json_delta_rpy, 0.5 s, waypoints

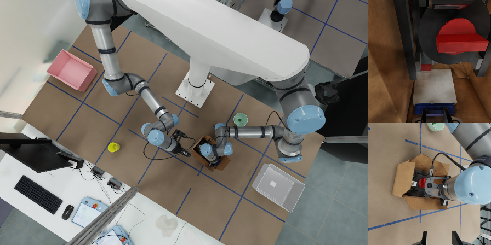R 502 207 340, 1 64 -77, 0 77 64, 42. L 458 464 101, 12 54 -83, -98 21 0, 30. Camera 445 151 1362, -10 -6 -99, -50 87 0

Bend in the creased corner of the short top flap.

{"right": {"position": {"x": 0.1, "y": -0.1, "z": 0.1}, "grip": 0.49}, "left": {"position": {"x": -1.1, "y": -3.9, "z": 8.0}, "rotation": {"roll": -0.1, "pitch": 0.1, "yaw": 0.0}, "grip": 0.48}}
